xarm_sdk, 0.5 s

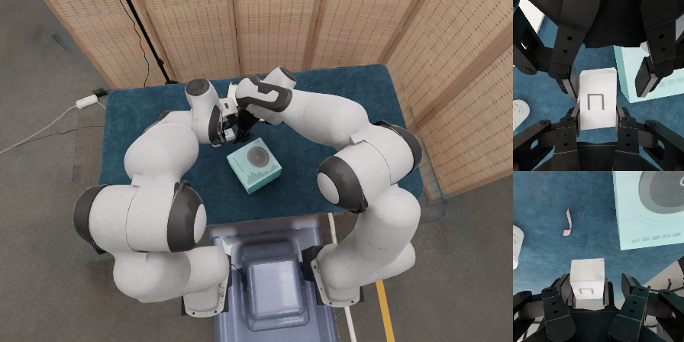R 496 114 181, -21 62 -76, -95 -32 0, 58. L 493 154 172, 2 -8 -100, -95 -30 0, 34. Camera -2 40 1146, 33 -1 -94, -6 -100 -1
right.set_servo_cartesian([495.8, 114.3, 181.0, 179.9, 40.5, -71.7])
right.set_gripper_position(578)
left.set_servo_cartesian([493.0, 154.0, 172.2, 179.9, -4.7, -72.4])
left.set_gripper_position(343)

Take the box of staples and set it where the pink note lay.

right.set_servo_cartesian([503.8, 119.8, 179.3, 180.2, 40.0, -72.8])
left.set_servo_cartesian([493.2, 154.0, 172.6, 179.9, -4.7, -72.4])
left.set_gripper_position(0)
